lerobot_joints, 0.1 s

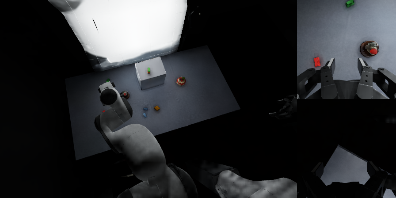R joints 10 -26 -54 -140 -14 127 70, 338 -556 261, 14 9 -99, -53 85 0, 85. L joints -28 32 32 -111 -25 154 -38, 694 295 141, 31 8 -95, 20 -98 -2, 45. Camera 356 166 1009, 30 -9 -95, -29 -96 0
{"right_j1.pos": 10.5, "right_j2.pos": -25.6, "right_j3.pos": -54.1, "right_j4.pos": -140.5, "right_j5.pos": -14.1, "right_j6.pos": 126.6, "right_j7.pos": 69.6, "right_grip.pos": 100, "left_j1.pos": -27.7, "left_j2.pos": 31.6, "left_j3.pos": 31.9, "left_j4.pos": -110.8, "left_j5.pos": -25.1, "left_j6.pos": 154.4, "left_j7.pos": -37.8, "left_grip.pos": 53}

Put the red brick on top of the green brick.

{"right_j1.pos": 10.5, "right_j2.pos": -25.6, "right_j3.pos": -54.1, "right_j4.pos": -140.5, "right_j5.pos": -14.1, "right_j6.pos": 126.6, "right_j7.pos": 69.6, "right_grip.pos": 100, "left_j1.pos": -24.3, "left_j2.pos": 31.7, "left_j3.pos": 30.6, "left_j4.pos": -114.1, "left_j5.pos": -28.5, "left_j6.pos": 158.6, "left_j7.pos": -36.2, "left_grip.pos": 53}
